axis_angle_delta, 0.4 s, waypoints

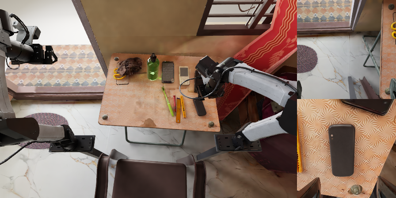R 201 -249 100, 1 -1 -100, 20 -98 1, 61. L 274 444 313, 45 -1 -89, -1 -100 0, 98. Camera -151 22 843, 42 1 -91, 0 -100 -1

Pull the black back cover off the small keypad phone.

right position: -0.8 0.9 -3.0; rotation: -0.12 0.77 -0.62 1.7; gripper: 6.0
